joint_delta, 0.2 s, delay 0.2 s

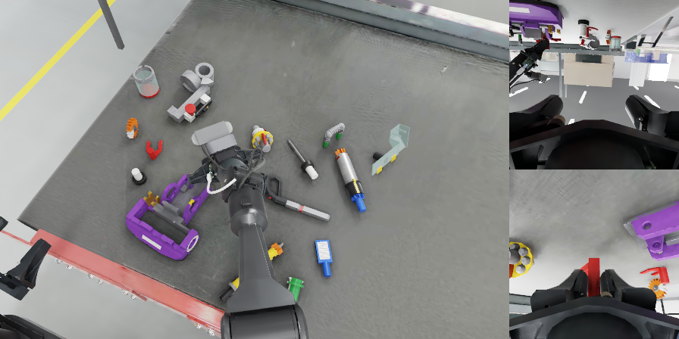R joints 29 126 -97 27 24 -38, 503 26 63, 53 49 -69, -70 72 -3, 13. L joints -1 1 0 -2 7 -2, 187 262 156, 99 -10 -6, 10 99 -5, 80. Camera 131 -195 760, 46 17 -87, 35 -94 0

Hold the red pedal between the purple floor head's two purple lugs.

R476408576407425585487 L500500500500500500499
